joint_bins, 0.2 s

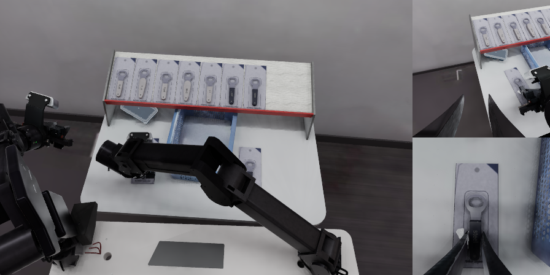R joints 68 153 124 -47 27 61, 281 174 16, 47 3 -88, 4 -100 -1, 19. L joints 34 60 35 -23 38 35, 291 366 204, 75 -23 -62, -29 -96 0, 35. Camera -215 -36 943, 55 2 -83, 5 -100 1

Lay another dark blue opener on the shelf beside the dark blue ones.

128 129 129 127 128 127 0 128 128 128 128 128 128 105
